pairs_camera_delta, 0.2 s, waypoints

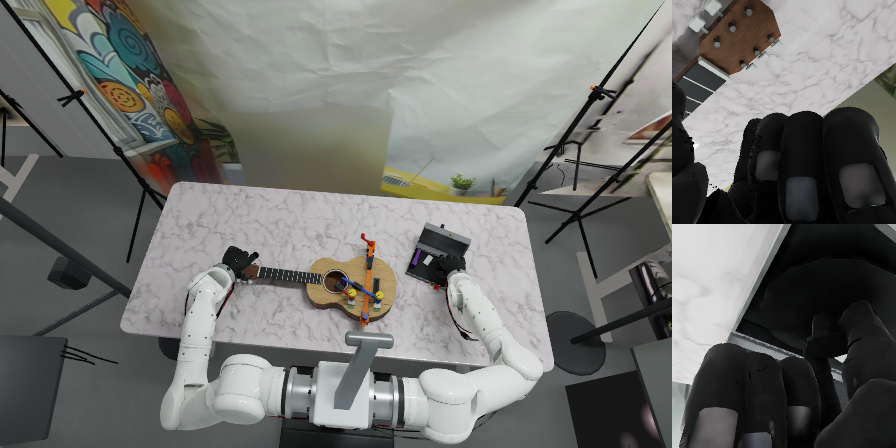R 421 184 1488, -47 25 85, -44 77 -47, 23, tips 20 -136 207, 31 -153 191, 12 -122 113, 25 -126 115, 25 -115 98. L -332 158 1339, 10 51 86, 13 -86 49, 56, tips -30 132 197, -20 198 201, -9 130 109, -4 126 98, 9 126 85. Camera 1416, 0 -50 -87

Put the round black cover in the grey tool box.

R: position x=-1 y=-1 z=+1 rotation rx=+0.3 ry=+0.0 rz=+0.0 grip=+13 thumb thumb_x=-4 thumb_y=+3 thumb_z=+2 index index_x=-3 index_y=-7 index_z=+5 | L: position x=+0 y=+0 z=+0 rotation rx=-0.1 ry=+0.0 rz=+0.1 grip=+3 thumb thumb_x=+1 thumb_y=+0 thumb_z=+0 index index_x=+1 index_y=-1 index_z=+0 ring ring_x=+0 ring_y=+0 ring_z=+0
